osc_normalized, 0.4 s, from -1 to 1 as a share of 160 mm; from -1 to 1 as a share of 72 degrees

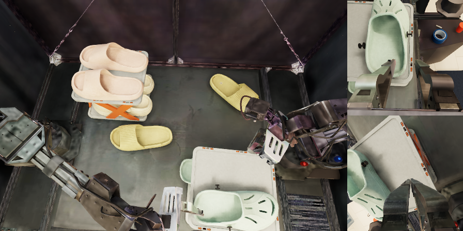R -56 -233 268, -10 40 -91, 83 -47 -29, 0. L -251 -89 249, -3 -71 -70, -100 2 2, 32. Camera -218 -23 850, 40 2 -91, 4 -100 0

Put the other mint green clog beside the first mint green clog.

[0.000, 0.000, 0.000, 0.000, 0.000, 0.000, 1.00, 0.000, -0.003, 0.000, 0.000, 0.000, 0.000, -0.02]
